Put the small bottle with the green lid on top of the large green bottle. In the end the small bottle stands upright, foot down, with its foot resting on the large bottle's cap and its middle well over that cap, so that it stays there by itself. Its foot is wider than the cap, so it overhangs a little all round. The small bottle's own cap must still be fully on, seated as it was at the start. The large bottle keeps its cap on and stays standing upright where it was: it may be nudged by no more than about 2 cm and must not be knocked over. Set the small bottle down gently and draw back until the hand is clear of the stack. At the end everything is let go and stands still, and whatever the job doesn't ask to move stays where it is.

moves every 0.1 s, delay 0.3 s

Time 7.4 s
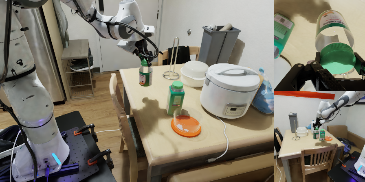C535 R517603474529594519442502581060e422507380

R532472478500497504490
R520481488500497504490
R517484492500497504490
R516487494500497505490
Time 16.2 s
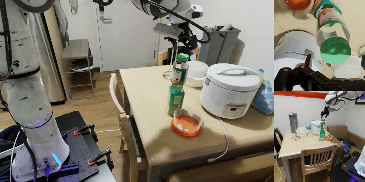C535 R555577446527594521440499580088e430508379

R490473489497501501500
R497490492497501501500
R501502494497502501500
R503506494496502501500
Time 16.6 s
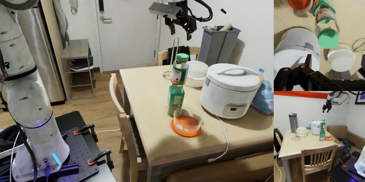C535 R549559443526594523439498579088e425507375

R503506495497502501500
R503506495497502501500
R503505495497502501500
R503503496497501500500
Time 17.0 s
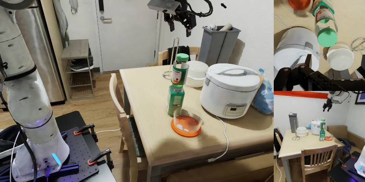C535 R549558443526594522439498579088e424506375

R503500498
R502498500
R501498501
hold
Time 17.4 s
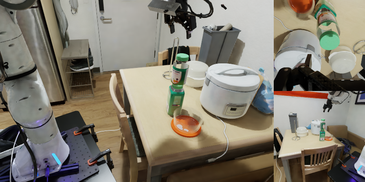C535 R549560441526595520440500580088e424507375

hold
hold
hold
hold
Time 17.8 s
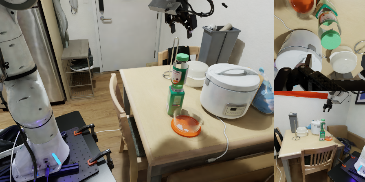C535 R550559441526595519440500580088e425507375

hold
hold
hold
hold
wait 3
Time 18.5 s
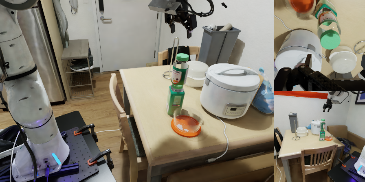C535 R549559441526595519440500580088e425507375

hold
hold
